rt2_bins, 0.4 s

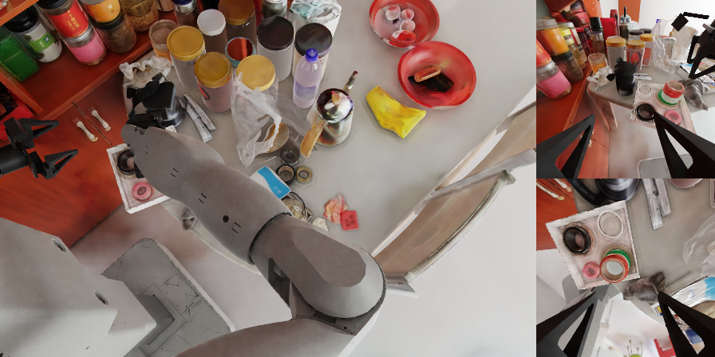R 385 113 142, 6 9 -99, 82 -57 0, 87. L 247 332 153, 92 -12 -37, -13 -99 0, 89. Camera 319 -269 1040, 21 22 -95, 71 -70 0

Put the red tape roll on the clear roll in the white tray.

0 129 118 130 128 128 128 4 128 128 128 128 128 128 3
